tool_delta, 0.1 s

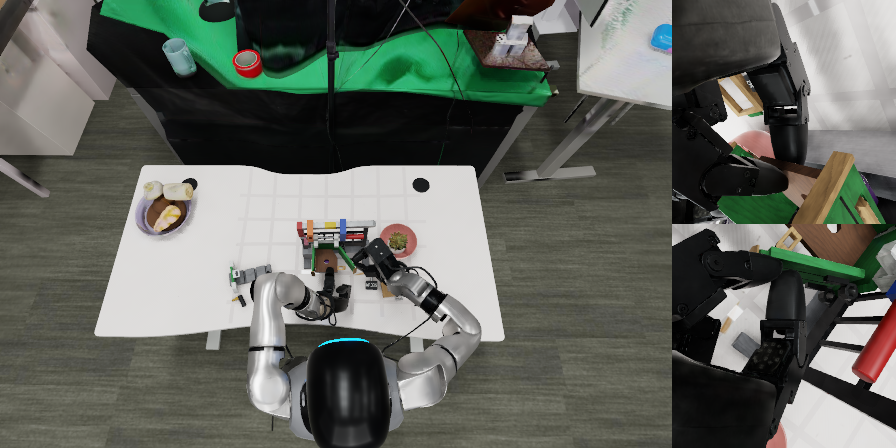R 37 942 317, -91 42 -4, 10 31 95, 0, tips -7 85 123, 3 94 122, -44 50 62. L -32 969 307, 17 -2 98, -2 -100 -2, 5, tips -13 -82 122, -11 -96 122, -52 -47 58. Camera 1077, -2 91 42, 100 2 0

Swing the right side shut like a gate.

R499501502500500500500t500500500i500500500 L500500500500500500495t500500500i500500500
